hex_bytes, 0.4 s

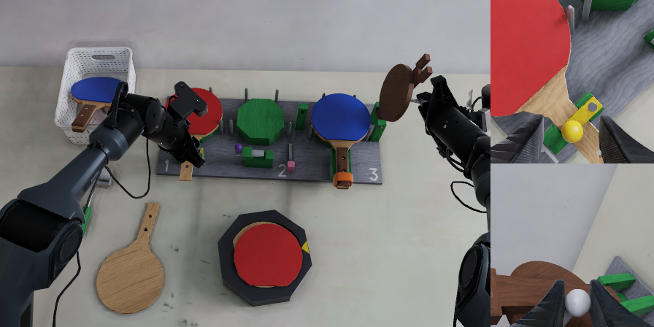R 350 773 535, -14 51 85, 31 84 -45, 18. L -122 863 494, 25 93 26, 68 2 -73, 45. Camera 946, 0 89 46, 100 0 0

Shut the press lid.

5E66988247787C745EDAF8008008008008008008A5
